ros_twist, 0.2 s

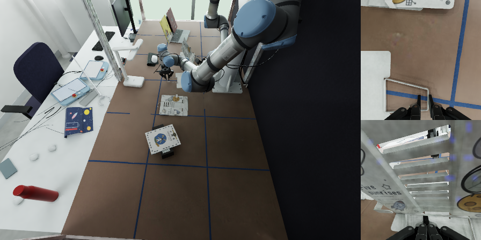R 313 -10 18, 68 37 -64, 25 -93 -27, 0. L 537 -3 24, -5 0 -100, 99 12 -5, 19. Camera 375 1096 1008, 2 -55 -84, -100 -3 0

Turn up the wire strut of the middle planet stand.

right_twist: {linear: {x: 0.000, y: 0.000, z: 0.000}, angular: {x: 0.00, y: 0.00, z: 0.00}}
right_gripper: {position: 0.000}
left_twist: {linear: {x: -0.025, y: 0.000, z: 0.080}, angular: {x: -0.01, y: 0.16, z: 0.01}}
left_gripper: {position: 0.018}
